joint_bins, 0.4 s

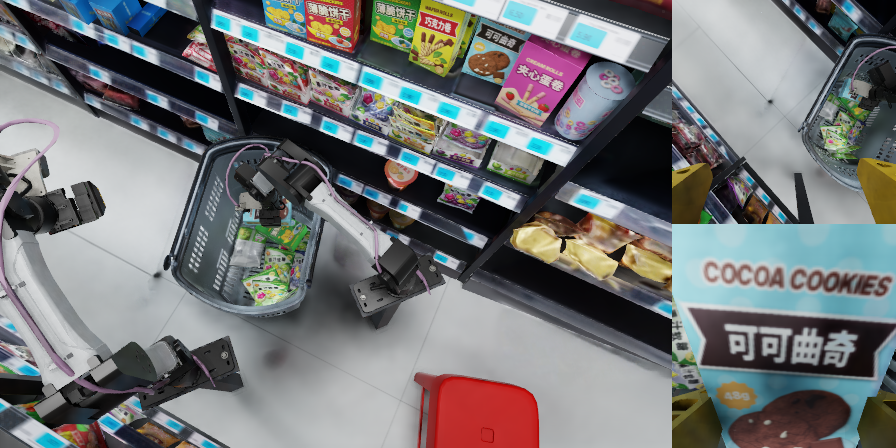R joints 27 170 105 -18 6 -42, 425 -58 -379, 16 -4 -99, 91 -37 16, 77. L joints 12 76 98 -82 5 11, 275 294 203, 51 2 -86, -1 -100 -2, 94. Camera -185 -23 865, 36 -15 -92, -39 -92 0

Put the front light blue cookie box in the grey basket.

128 148 145 130 126 129 192 128 128 128 128 128 128 255
